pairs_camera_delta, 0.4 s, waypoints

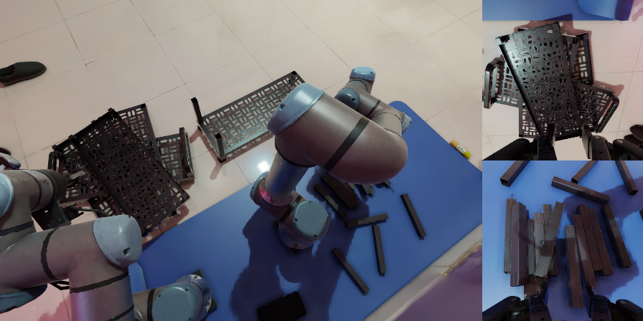R 420 -48 997, 7 76 64, -88 35 -32, 45. L -423 55 609, -25 0 97, -86 45 -22, 36. Camera 1003, 0 -40 -92

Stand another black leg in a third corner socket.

R: position x=+43 y=+14 z=-14 rotation rx=-0.6 ry=+12.3 rz=+3.9 grip=+1 | L: grip=+1
